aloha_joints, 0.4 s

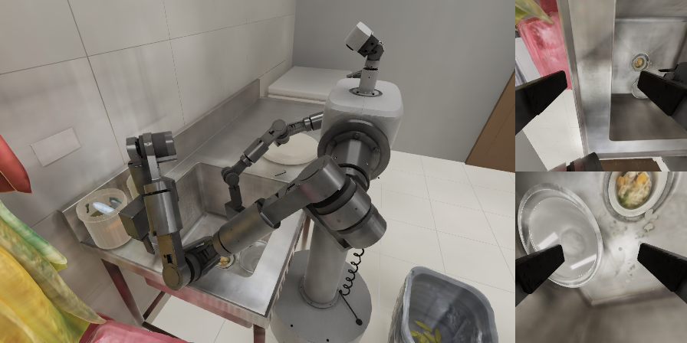R joints 160 -113 -47 31 -48 57 -18, 381 63 99, -20 13 -97, 85 -46 -24, 94. L joints -133 -77 114 -113 -45 140 -47, 482 417 442, 2 -3 -100, -1 -100 3, 94. Camera 9 804 1052, 31 -76 -56, -93 -38 0
[-2.330, -1.337, 1.983, -1.970, -0.793, 2.444, -0.826, 1.00, 2.794, -1.964, -0.822, 0.538, -0.829, 0.993, -0.315, 1.00]

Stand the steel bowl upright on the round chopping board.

[-2.330, -1.337, 1.983, -1.970, -0.793, 2.444, -0.826, 1.00, 2.689, -2.002, -0.936, 0.398, -0.731, 0.976, -0.399, 1.00]
